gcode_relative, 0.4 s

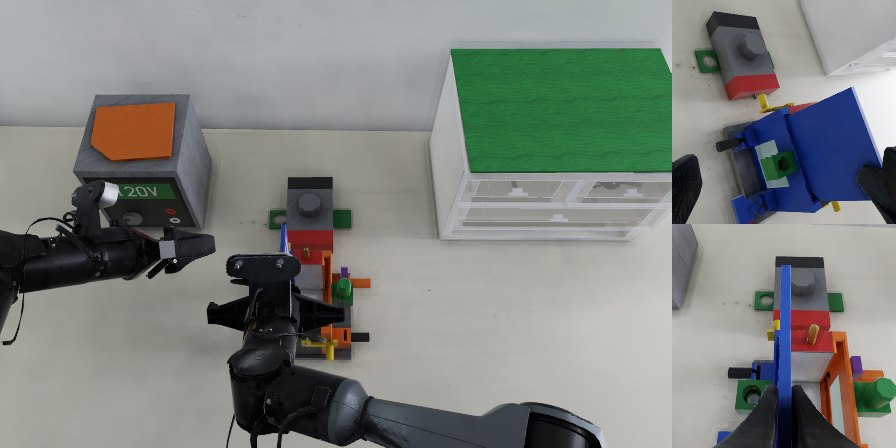R 296 79 201, 76 2 -65, 2 -100 0, 6. L 335 209 239, 45 -67 -59, -27 -73 62, 99. Camera 4 4 865, 51 0 -86, 1 -100 0

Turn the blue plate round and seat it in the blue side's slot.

T1 G91 G1 X-0.5 Y1.1 Z-10.4 A0.0 B0.0 C0.0 S0.0
T2 G91 G1 X0.0 Y0.0 Z0.0 A0.0 B0.0 C0.0 S99.2
